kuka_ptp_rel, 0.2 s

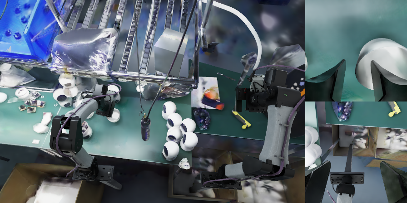R joints -11 84 110 -88 -4 -10, 268 -389 308, 48 -1 -88, 0 -100 2, 87. L joints -4 95 61 -36 2 7, 328 320 48, 33 -6 -94, -19 -98 0, 44. Camera -134 26 983, 53 2 -85, 5 -100 1

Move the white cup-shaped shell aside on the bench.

L: PTP_REL {A1 -0.06, A2 -0.06, A3 -0.06, A4 -0.07, A5 0.09, A6 -0.13}
L: GRIP(0.0)
